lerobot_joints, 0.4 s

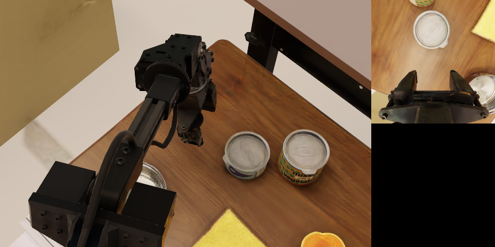R joints 29 20 3 -7 68 -83, 325 151 81, 5 -13 -99, -91 -41 1, 49. Camera 51 -85 763, 33 32 -89, 69 -72 0
{"j1.pos": 28.6, "j2.pos": 20.5, "j3.pos": 2.9, "j4.pos": -7.0, "j5.pos": 67.5, "j6.pos": -83.3, "grip.pos": 100}

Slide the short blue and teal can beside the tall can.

{"j1.pos": 28.8, "j2.pos": 20.5, "j3.pos": 2.7, "j4.pos": -7.0, "j5.pos": 67.9, "j6.pos": -83.0, "grip.pos": 100}
